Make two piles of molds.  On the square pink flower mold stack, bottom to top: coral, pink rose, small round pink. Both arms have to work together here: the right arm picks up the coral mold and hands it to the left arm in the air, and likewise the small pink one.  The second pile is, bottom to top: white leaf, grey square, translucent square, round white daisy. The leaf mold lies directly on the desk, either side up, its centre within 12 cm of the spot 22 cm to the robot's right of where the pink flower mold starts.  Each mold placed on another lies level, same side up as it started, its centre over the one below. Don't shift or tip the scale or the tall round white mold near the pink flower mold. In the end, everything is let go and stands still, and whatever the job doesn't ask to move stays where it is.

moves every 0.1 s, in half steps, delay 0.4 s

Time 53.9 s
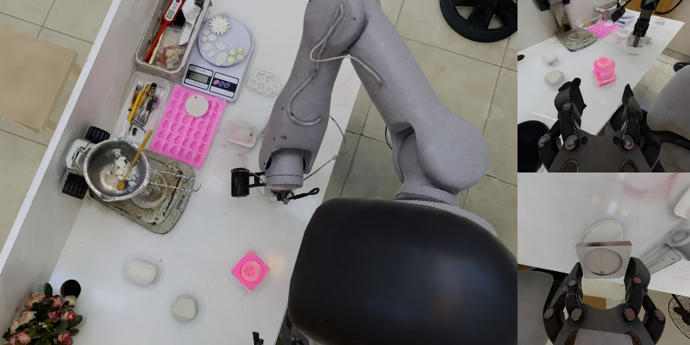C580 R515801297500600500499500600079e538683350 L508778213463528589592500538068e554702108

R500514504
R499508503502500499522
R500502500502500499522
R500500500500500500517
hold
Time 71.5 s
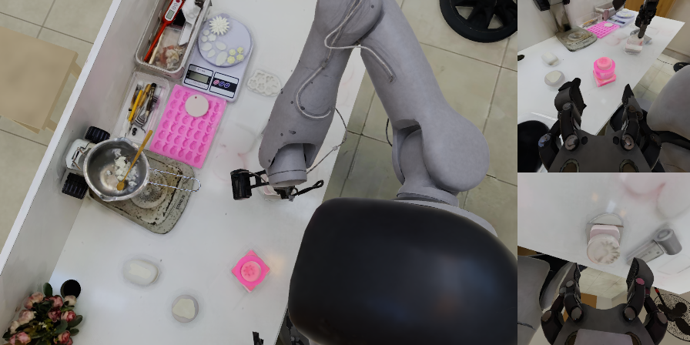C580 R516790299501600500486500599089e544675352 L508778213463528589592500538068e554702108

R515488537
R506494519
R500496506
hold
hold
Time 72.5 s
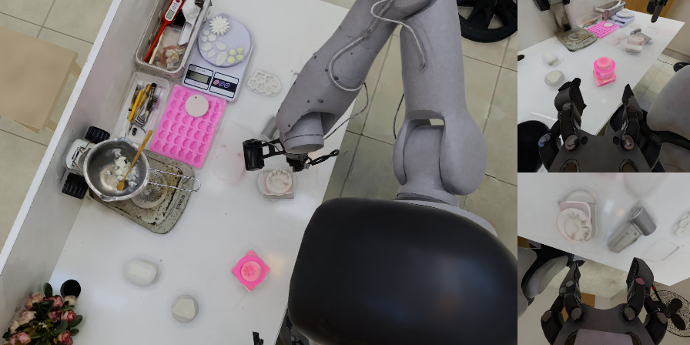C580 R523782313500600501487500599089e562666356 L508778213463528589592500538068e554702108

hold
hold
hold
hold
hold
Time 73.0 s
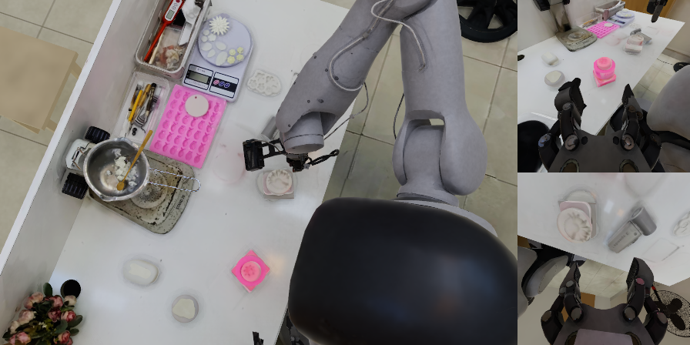C580 R523782313500600500487500599089e562666356 L508778213463528589592500538068e554702108

hold
hold
hold
hold
hold
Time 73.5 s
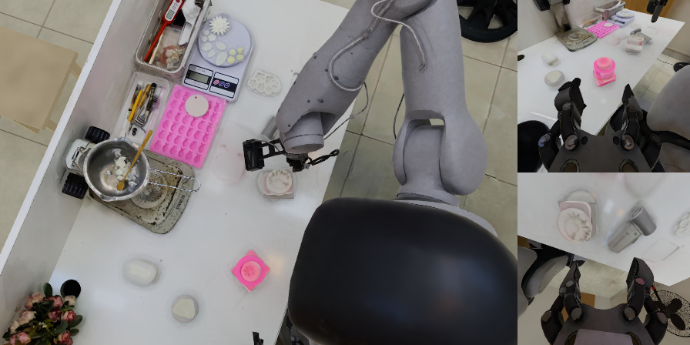C580 R523782313500600500487500599089e562666356 L508778213463528589592500538068e554702108

done
